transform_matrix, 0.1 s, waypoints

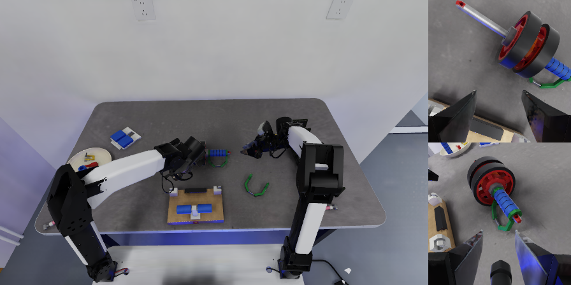R 412 -185 130, 19 83 -53, 86 -40 -32, 34. L 332 39 131, 52 -3 -85, 43 -85 30, 53. Camera -126 -53 815, 64 -1 -76, -1 -100 0
right matrix: 0.482 0.855 0.189 0.412 0.394 -0.404 0.825 -0.185 0.783 -0.324 -0.532 0.130; gripper: 0.034
left matrix: 0.735 0.433 0.522 0.332 0.524 -0.851 -0.032 0.039 0.431 0.297 -0.852 0.131; gripper: 0.053

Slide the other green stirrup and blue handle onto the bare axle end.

right matrix: 0.598 0.755 0.270 0.405 0.312 -0.529 0.789 -0.192 0.738 -0.388 -0.552 0.129
left matrix: 0.785 0.372 0.496 0.311 0.402 -0.914 0.050 0.082 0.472 0.160 -0.867 0.161; gripper: 0.054
